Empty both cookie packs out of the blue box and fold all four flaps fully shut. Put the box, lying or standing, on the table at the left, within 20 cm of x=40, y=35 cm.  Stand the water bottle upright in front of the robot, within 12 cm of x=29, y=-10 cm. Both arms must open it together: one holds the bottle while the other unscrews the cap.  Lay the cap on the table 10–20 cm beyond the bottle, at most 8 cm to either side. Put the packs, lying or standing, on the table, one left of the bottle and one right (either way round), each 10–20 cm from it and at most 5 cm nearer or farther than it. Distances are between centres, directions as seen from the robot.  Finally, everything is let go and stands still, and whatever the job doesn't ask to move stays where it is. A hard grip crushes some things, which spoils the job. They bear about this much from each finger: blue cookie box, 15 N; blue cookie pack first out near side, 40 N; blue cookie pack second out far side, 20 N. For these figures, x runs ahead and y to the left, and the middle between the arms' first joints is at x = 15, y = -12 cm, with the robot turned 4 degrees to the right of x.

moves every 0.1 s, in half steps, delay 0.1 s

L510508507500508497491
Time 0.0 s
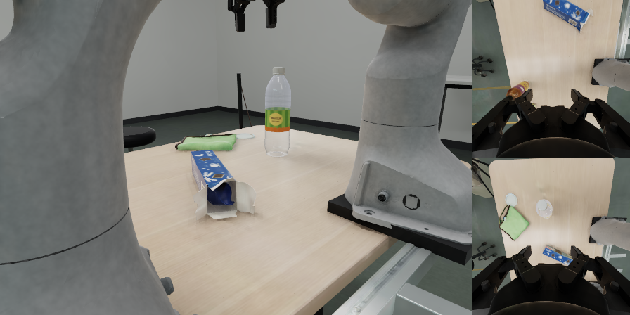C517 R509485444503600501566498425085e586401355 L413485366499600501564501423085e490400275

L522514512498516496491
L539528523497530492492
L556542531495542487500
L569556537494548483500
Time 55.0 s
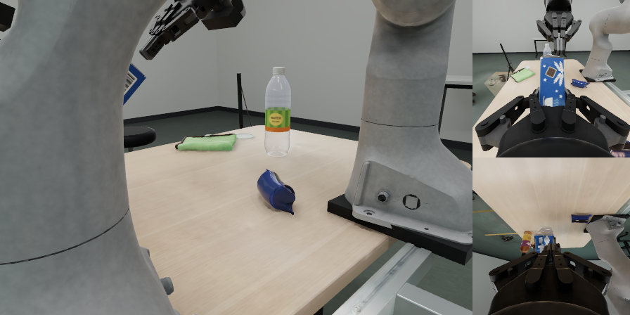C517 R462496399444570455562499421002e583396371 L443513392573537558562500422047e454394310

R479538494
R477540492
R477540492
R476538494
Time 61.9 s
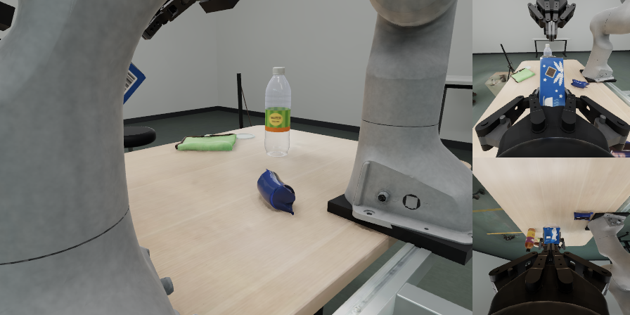C517 R461488405444570456562500421002e585396370 L443513392572538558562500422047e454394309

R551502551509502487540 L450530451486502517500
R560500562512504484540 L437532441484500520500
R566498564512504484540 L430532437482498522500
R544496544508502488528 L449520455489498514500
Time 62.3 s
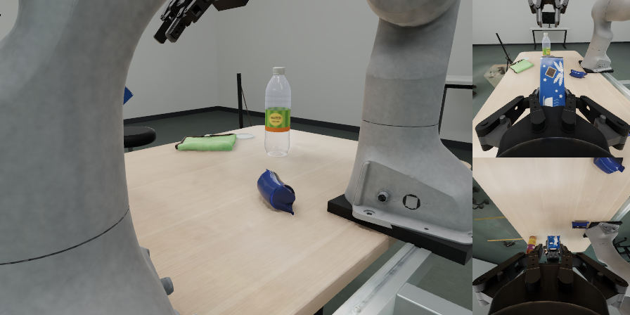C517 R469489413450577460561499421044e585397368 L437518385569548554562500421047e454394308

R542498543510502490516 L449520455489500514500
R547500547511502486500 L449524449486502517500
R556502558514502483500 L440532441484502520500
R541498547509502487500 L450522453488500516500
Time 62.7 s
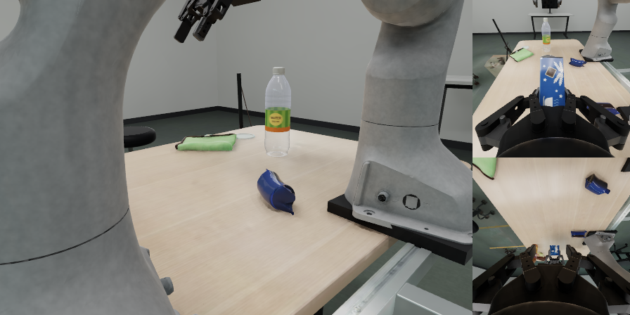C517 R477490421456583465560499420066e586398364 L429523377564558550562500422047e454393306

R543496551511502488500 L449522452488500516500
R546494554511500486500 L446526447486500517500
R553496563514500483500 L437532438484500520500
R538492550509500487500 L450524451488500516500
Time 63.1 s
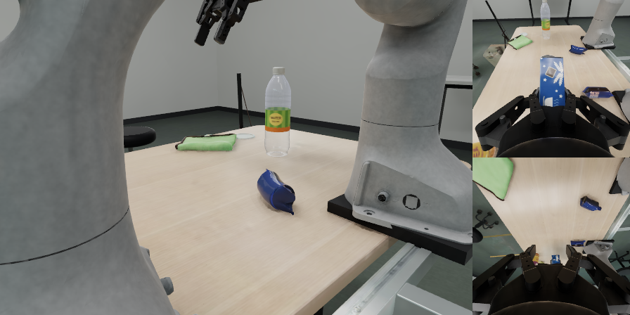C517 R487491428463588471559498419066e586398362 L421527370557568546562500422047e454393305

R538494553511502488500 L450526448488502516500
R543496557511502486500 L447530445484502518500
R552496562512502484500 L441538437481502520500
R538494550509500487500 L455530449485502513500
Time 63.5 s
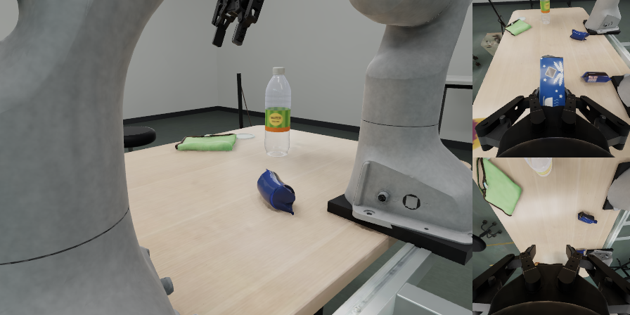C517 R495492436471593478558499418066e584398360 L412531363549577541563502422047e453393304

R538494553509500487500 L454534446485502513500
R541496558511500486500 L450540439483502515500
R550498566514500483500 L441548431479502519500
R536498555509500487500 L456544442482502513500
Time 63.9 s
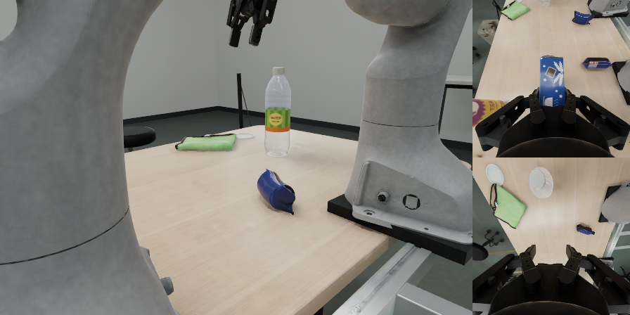C517 R504492444478596484557499418066e582398358 L404534356541584537563503422047e453393304

R537500557509500487500 L464546450482502510500
R540502562509500484500 L470550456482502508500
R546504568511498483500 L470552456480504509500
R543504571511500483500 L475558457485504505500
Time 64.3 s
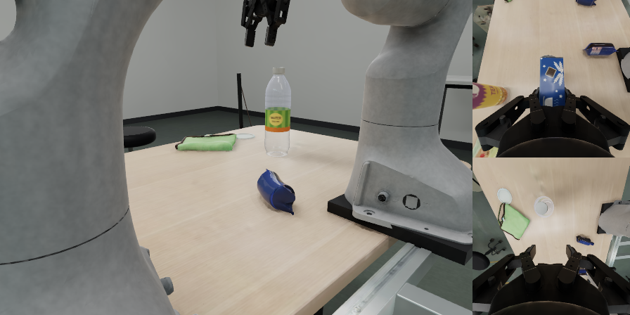C517 R513492451486599491556500417066e581398357 L398537351533589532563505423047e452394304

R535506568509500484500 L479558461487504502500
R525508561507498487500 L485556467490504499500
R513510556504498490500 L486558474491506497500
R504510551504498493500 L488558481496504496500
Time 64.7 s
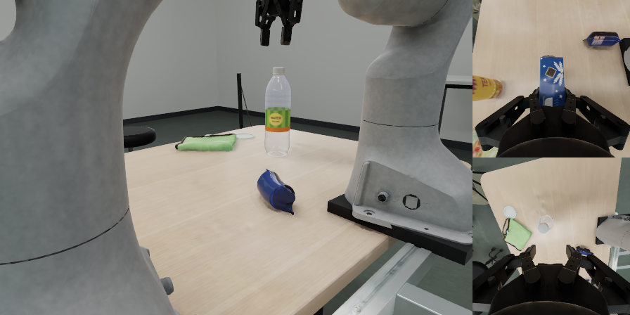C517 R522492457494600496554500416066e579398356 L396542347530591528563503423047e450394307

R499512548504498493500 L488558489
R493510543503496494500 L486550492
R491510541 L486548495
R490510540501496496500 L486546498
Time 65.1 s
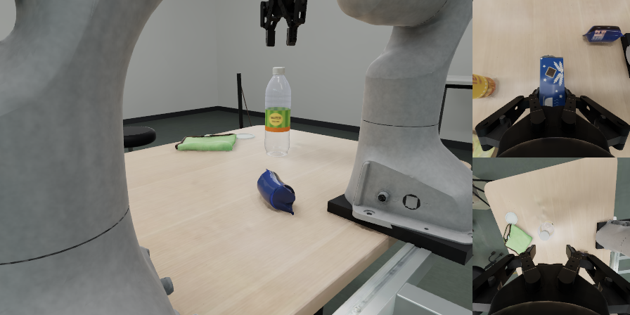C517 R525492460497600498554500416066e578398357 L397546345531591527563502423047e447395311

R491510541 L487546499
R488510536 L487540499
R488510536503496497500 L489540498
R488510536 L487540499
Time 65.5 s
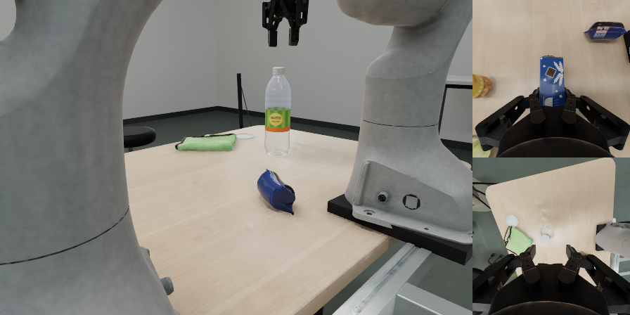C517 R527492462499600499554500416066e577397358 L396549345531591527563501423047e444396314

R485510533 L487538499
R483510530 L487534499
R481510529 L490532499
R481510529 L489528500
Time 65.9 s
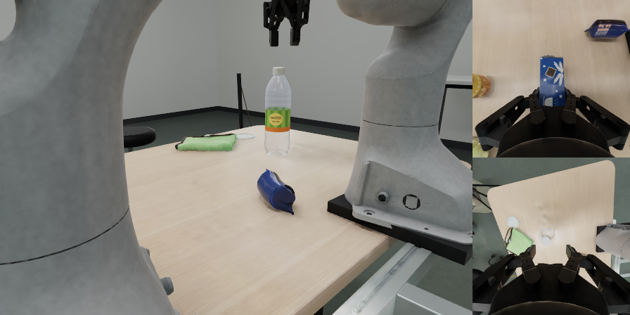C517 R528492463500600500554500416066e577397358 L396550345531591527563501423047e443397316

R481510529 L490528499
R480510528 L489526500
R484512523 L490526499
R486514515 L490526499
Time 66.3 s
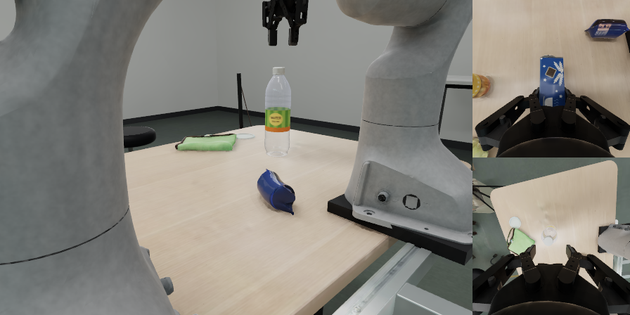C517 R527492465499600501554502416066e576397359 L396550345531591527563501423047e443397316

R489512509 L490526499
R490510505 L490526499
R490510505 L490526499
R492508503 L491526497
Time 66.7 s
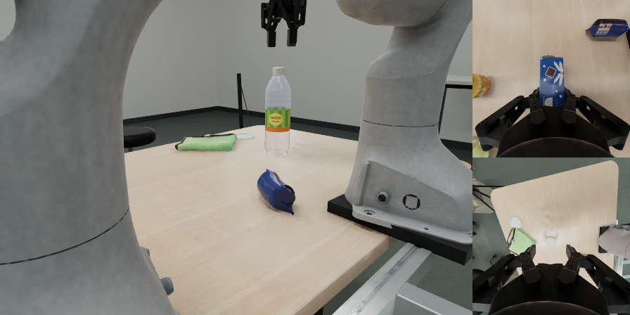C517 R526492466499600501554501416066e575396361 L396550345531591527563502423047e443397316

R492510503 L497526494
R492510503 L503520494
R492510503 L506514497
R492510503 L507508498
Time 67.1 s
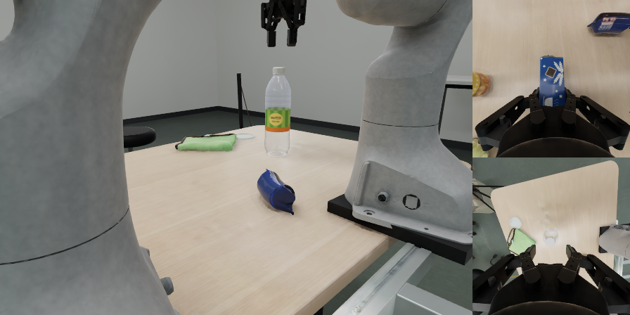C517 R526492466499600501554501416066e575396361 L394553345531591526562501422047e440399319

R492510503 L507504498
R492508503 L507504498
R492506503 L508504497
R493502502 L508504497
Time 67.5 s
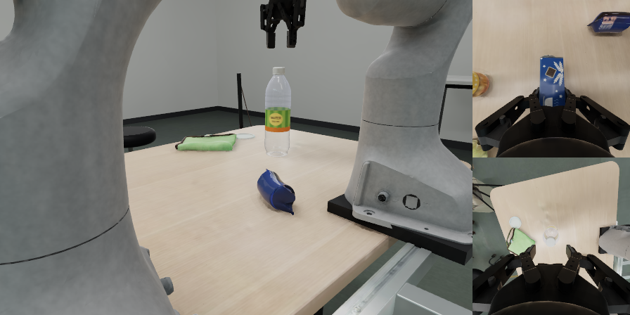C517 R526493466500600500555500416066e575396362 L394553345531591526562501422047e440399320

R494500500 L508504497
R496498499 L508504497
R496498499 L508504497
R497498497 L508504497
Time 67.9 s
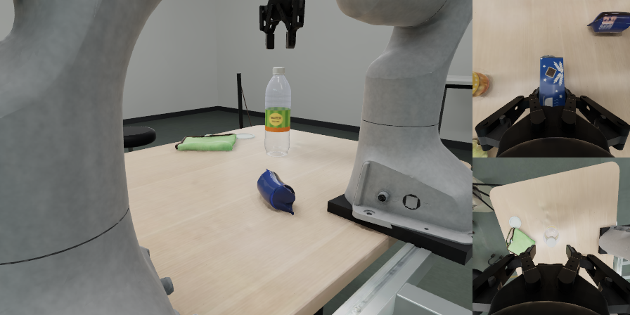C517 R526493467500600500555500417066e574395363 L394553345531591526562501422047e440399320

R497500497 L506504497
R497500497 L504504498
R497500497
R497500497
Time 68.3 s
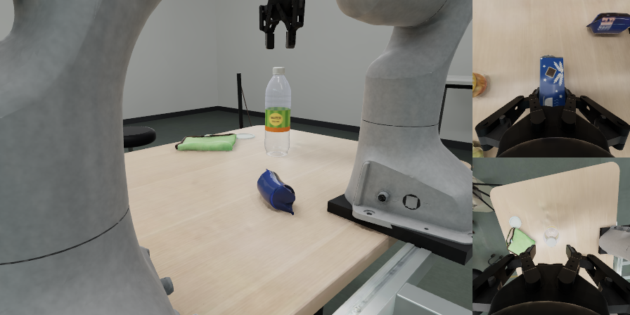C517 R526493467500600500555500417066e574395363 L395553345532591526562500422047e440399320

R497500497
R497500497
R497500497 L500500500500500500538
R497500497 L500500500500500500538
L500500500500500500536
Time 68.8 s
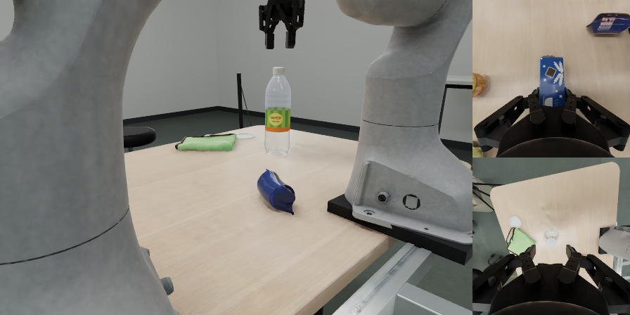C517 R526493467500600500556500417066e574395363 L395553345532591526562500422056e440399320

L500500500500500500522
L500500500500500500510
hold
hold
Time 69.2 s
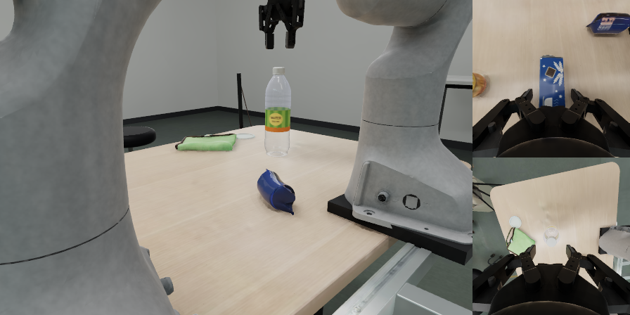C517 R525493467500600500556500417066e574395363 L395554345532591526562500422085e439399320

hold
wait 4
R500514497 L500474500
R500530497 L500450500
R500542497 L500420500
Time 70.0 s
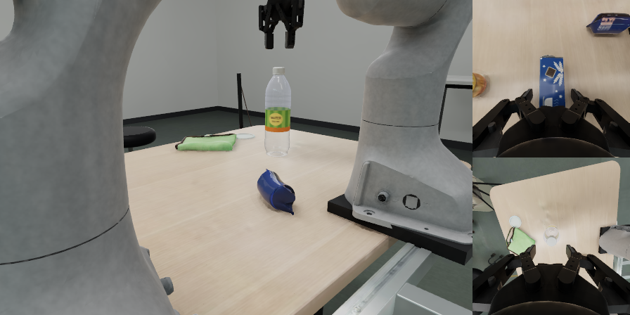C517 R525494467500600500555500417066e574395363 L395553345533591526562500422085e440399319

R500550497 L504392501
R501548499 L507384504
R501546499 L520392505
R501546499 L534410502
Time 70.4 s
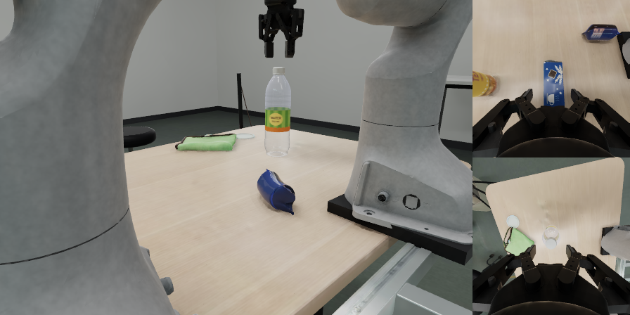C517 R525499466500600500555500417066e573395364 L393545345534591524561498421085e444396313

R501542499 L558432500507502493500
R501538499 L575448499511504486500
R503530500 L593462500512506478500
R501522501 L603474501513506477500
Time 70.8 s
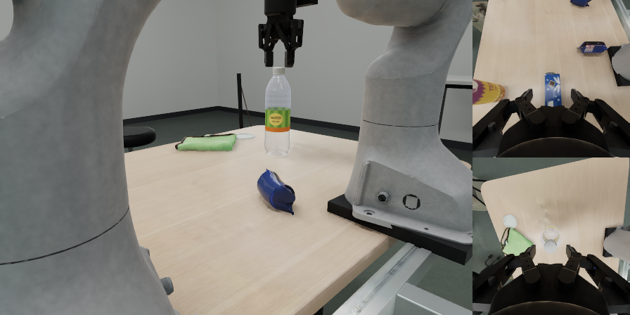C517 R525505466500600500556500417066e572394367 L398534348539588529561499421085e452394304

R501518501 L606480504516508477500
R501514501 L611482511519506477500
R501510501 L614482516520506475500
R501508501 L617482519522506474500
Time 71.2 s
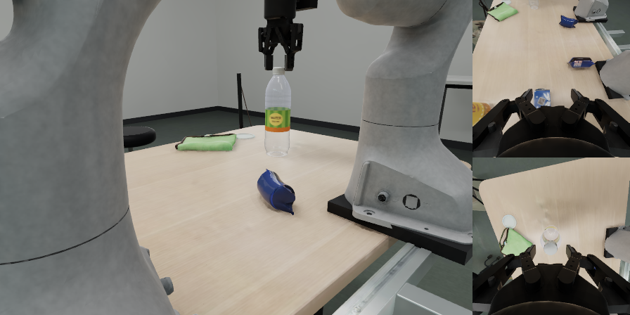C517 R525506466500600500556500417066e571394368 L410533348550580531558496418085e453393302

R501508501 L590482516516504482500
R501508501 L588484514516504482500
R503508500 L594482517518504481500
R503508500 L605482519520504475500
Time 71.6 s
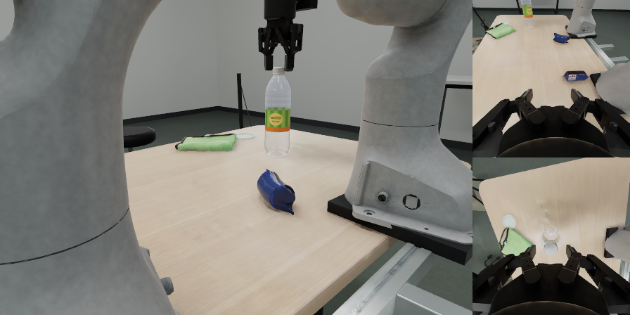C517 R525506466500600500556500417066e571394368 L424532351562569536554496416085e453393302

R503508500 L585488514516504482500
R503508500 L588492511515504481500
R501508501 L594492511515506478500
R503506500 L607494512516506474500
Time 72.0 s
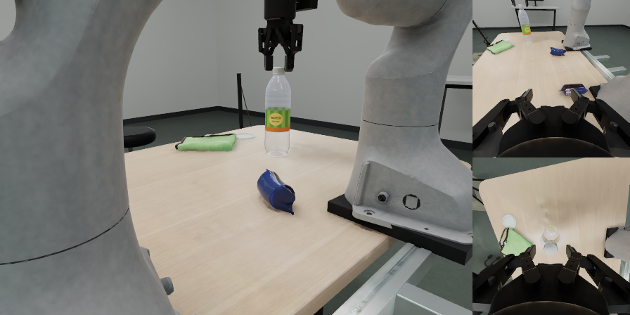C517 R525507466500600500556500417066e571394368 L435530354570559541552498415085e453393302

R501504501 L584500504511506480500
L585504503509506478500
L589504504511508477500
L601504507512510473500
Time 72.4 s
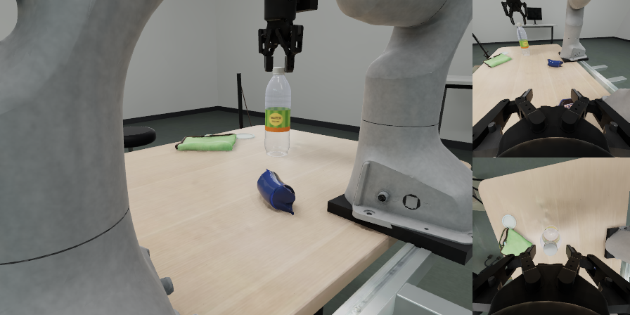C517 R525507466500600500556500417066e571394368 L447528357577547544550500413085e452394305

L602506505512510473500
L595510501509510476500
L582510497506510479500
L559510492502508486500
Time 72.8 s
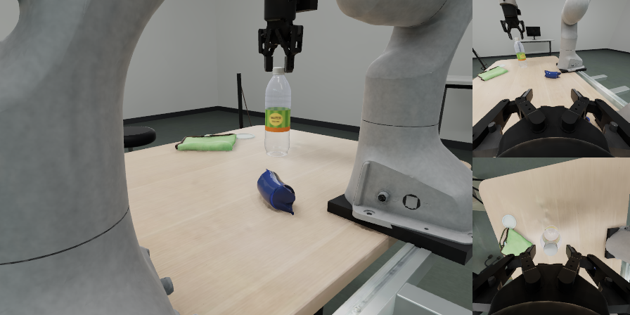C517 R525507466500600500556500417066e571394368 L459527359583533545548501412085e448395312

L551506493500506489500
L544504494501506490500
L545500496501506490500
L541500494501506493500
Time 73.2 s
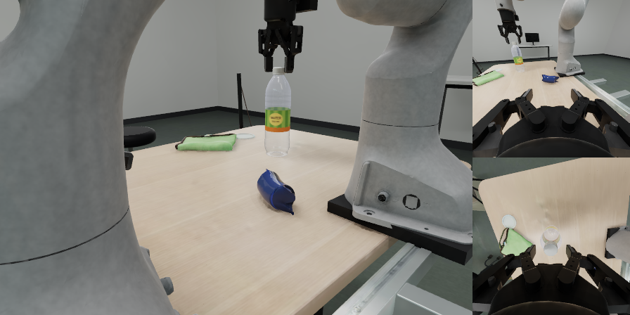C517 R525507466500600500556500417066e571394368 L463528360585528545546501411085e445397317

L541502492500506492500
L541504492500506492500
L539504490500506492500
L539504490500506492500
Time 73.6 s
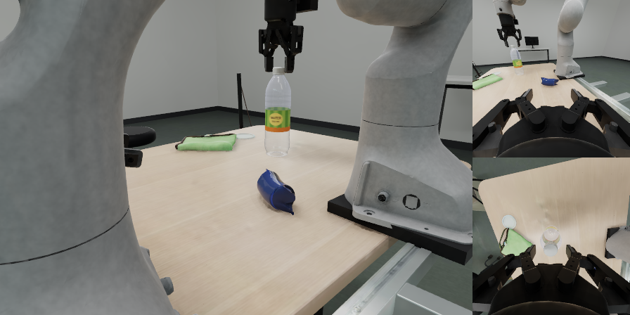C517 R525507466500600500555500417066e571394368 L466527361586524544545501411085e445398320

L538504489498506493500
L532504489500504494500
L527504489498504496500
L524502489497504497500
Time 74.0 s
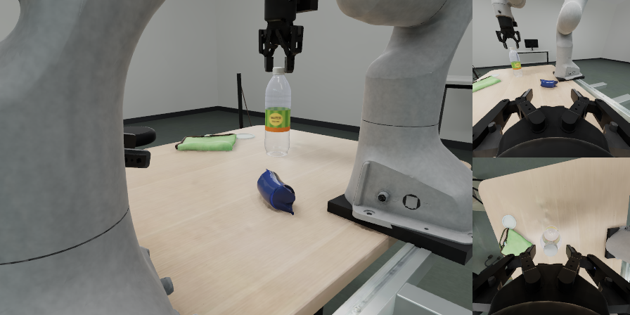C517 R525507466500600500555500417066e571394368 L469527361587521544545502411085e444398322

L522502488497504497500
L522502488497504497500
L522502488497504497500
L522502488497504497500
L522502488497504497500
L522502488497504497500
L521502489497504497500
L515502492
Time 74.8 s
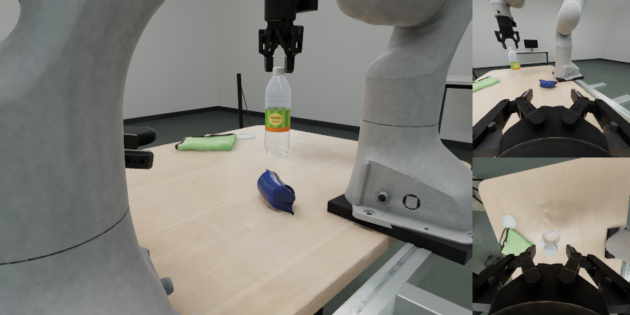C517 R525507466500600500555500417066e571394368 L470528360588521543544501410085e444399323

L508500494
hold
hold
hold
R501500499500500500460
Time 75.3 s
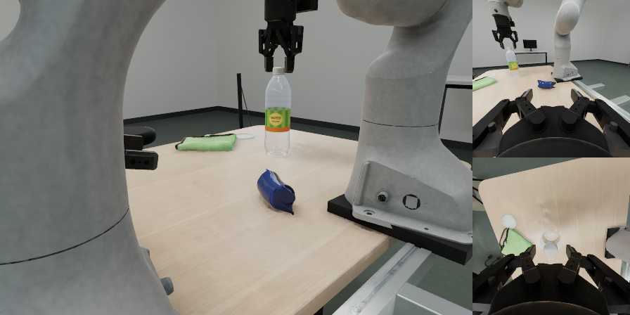C517 R525507466500600500555500417066e571394368 L471528360588520542543500410085e444399323

R501500499500500500460
R501500499500500500460
R501500499500500500460
R501500499500500500464
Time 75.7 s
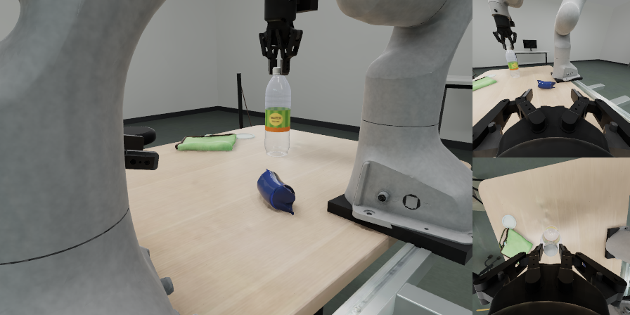C517 R525507466500600500555500417032e571394368 L472528360588520542543500410085e444399323

R501500499500500500472
R501500499500500500472
R501500499500500500472
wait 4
R501474499
R501448499
R500418494
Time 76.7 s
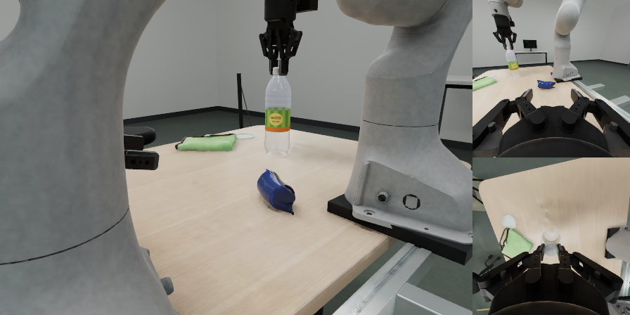C517 R525507466500600500555500417028e571394368 L472528360588520542543500410085e444399323

R497390492
R494384495
R483390471506506503490
R473404447504510501490
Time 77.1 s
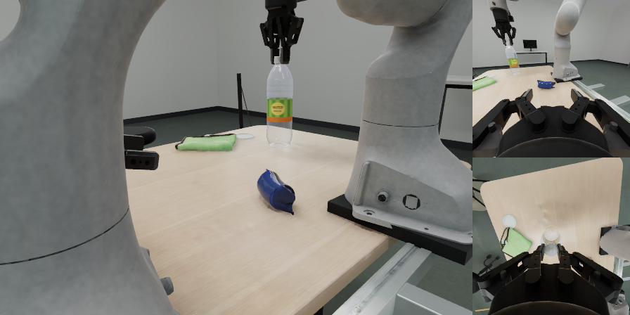C517 R526499465500600498555498417028e573395365 L472528360588520542543500410085e444399323

R462428421504516501490
R456446404504518501490
R454460397504520501490
R469470416506516503490
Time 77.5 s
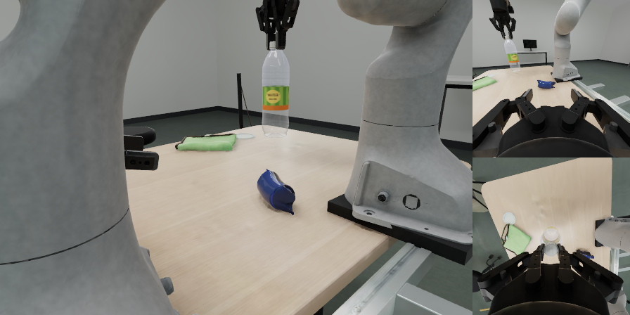C517 R521492457501600497551497414028e577398357 L472528360588520542543500410085e444399323

R472472416506518503490
R472472413506518503490
R467472403506520503490
R470472417506518503490
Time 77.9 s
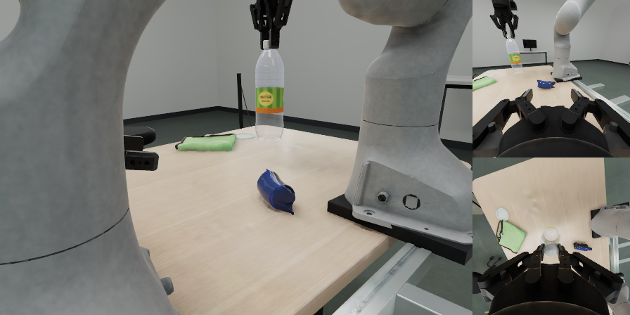C517 R517492445501600497545497411028e580401349 L472528359588521542543500410085e444399323

R470472415507518501490
R470472412507520501490
R467472403506520503490
R472472419506518503490
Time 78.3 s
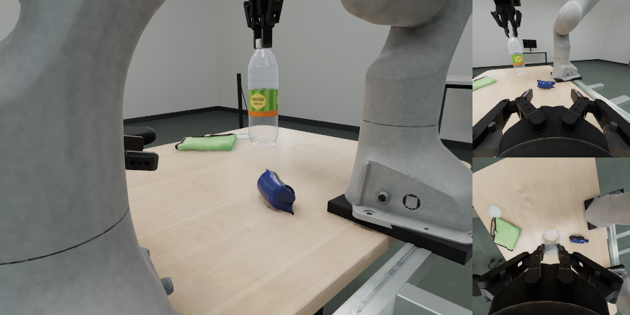C517 R512492433501600497539497408028e585406343 L472528359588521542543500410085e444399323

R473474417506518503490
R473474415506518503490
R470476406506520503490
R473476420507518501490
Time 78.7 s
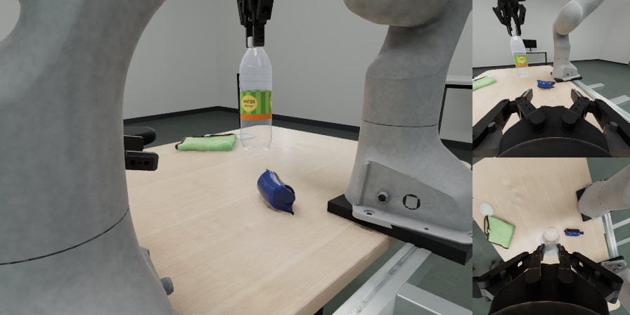C517 R508492424501600497533497406028e588410339 L472528359588521542543500410085e444399323

R473476417509518503490
R473476415509518503490
R470478406506520503490
R476478420506518503490
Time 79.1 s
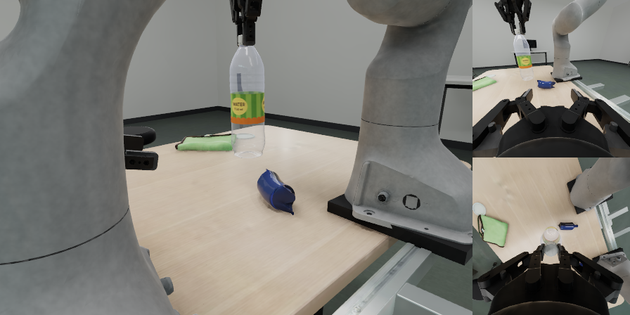C517 R503491410501600497526497403028e593414335 L472528360588521542543500410085e444399323

R475478419506518503490
R475478416506520503490
R470478406506520503490
R473476420506518503490
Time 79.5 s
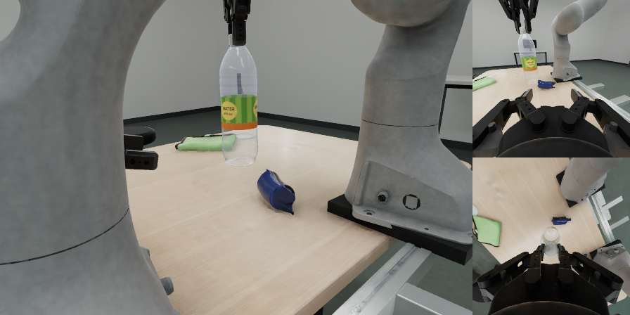C517 R499492399501600498519497402028e597418333 L472528360588521542543500410085e444399323

R472474416506516503490
R469474413506518503490
R466474408504520504490
R466484408506516503490
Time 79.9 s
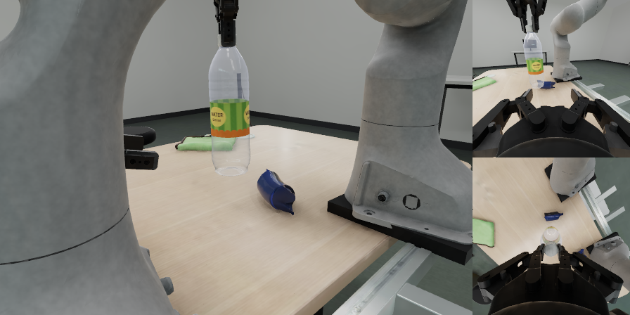C517 R495492388501600498512498401028e599420332 L472528359588521542543500410085e444399323

R467494409504512501490
R470508415504508501490
R470516417503506503490e505522483
R471526429503506503490e501518484 L516506509
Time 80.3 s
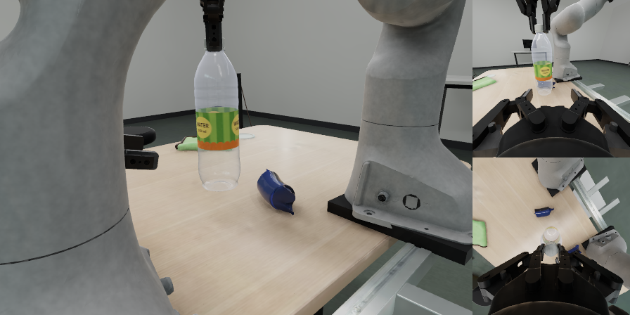C517 R491495376501600498508498400028e601422332 L472528360588521542543500410085e444399323

R471532440504506504490 L532508516
R476536458504506504490 L550514525
R483540471503506503490 L562516536
R490538482 L566518540
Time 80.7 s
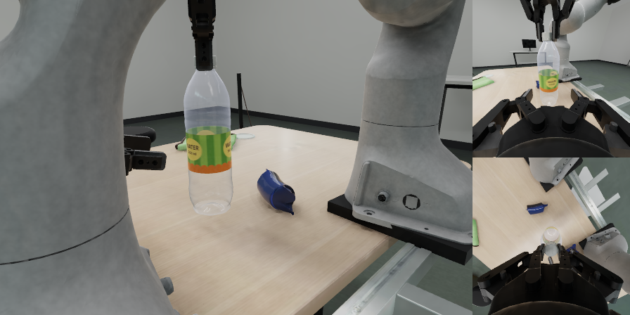C517 R488501369501600500508500400028e600424330 L475528360589520541542499409085e445399324

R491532486 L561518538
R491522486 L548518531
R490516485 L538518527
R488510483 L532518524503496503500
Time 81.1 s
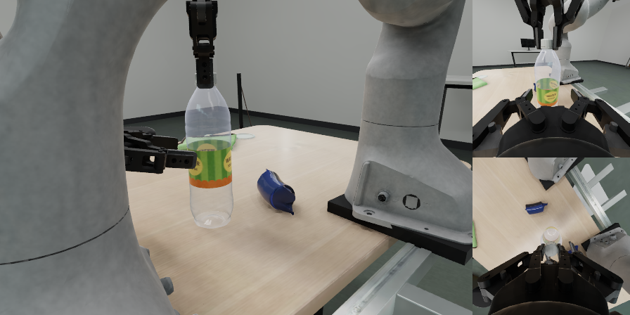C517 R488506369501600501507501400028e600424329 L483529364589521540541498409085e447399327

R487508482 L528518523503496503500
R488506481 L523516519
R488504481e496500496 L522516518504496501500
R490502482e494502495 L520516519504496501500
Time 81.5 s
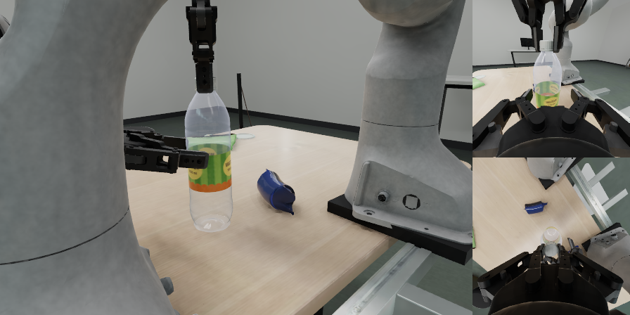C517 R488507369501600501507501400028e600424329 L487530366589521540541498409085e449399328

R490500485 L519516518504496501500
R491498486 L519518518
R491498486 L520518516
R491498486 L516518515
